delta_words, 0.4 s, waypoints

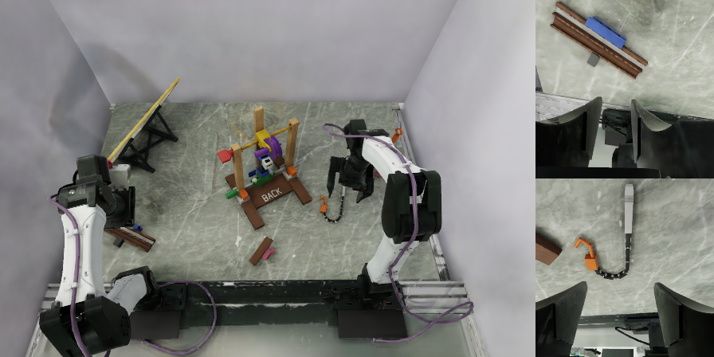R 251 889 474, -2 100 5, 98 3 -20, 82. L -376 811 343, -11 94 33, 99 8 11, 35. Camera 963, 1 86 51, 100 -1 0

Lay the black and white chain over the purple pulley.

R right 4 down 3 near 8 tipnear 3 tipright 1 open 1 L right 4 down 5 near 4 tipnear 2 tipright 2 open 1
